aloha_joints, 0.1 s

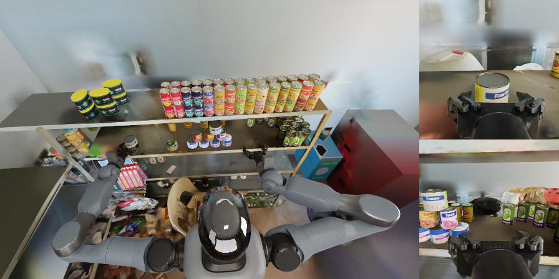R joints -100 -18 70 137 109 3 52, 539 -218 117, 96 9 -26, 9 -100 0, 94. L joints 143 7 -103 -80 -91 4 7, 682 548 30, 96 -8 -26, -8 -100 0, 98. Camera -127 27 923, 67 0 -74, -4 -100 -3
[2.497, 0.130, -1.792, -1.401, -1.593, 0.063, 0.121, 0.95, -1.749, -0.314, 1.225, 2.390, 1.901, 0.047, 0.900, 0.91]

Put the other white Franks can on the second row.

[2.498, 0.138, -1.793, -1.392, -1.595, 0.060, 0.121, 0.91, -1.749, -0.314, 1.225, 2.390, 1.901, 0.047, 0.900, 0.92]
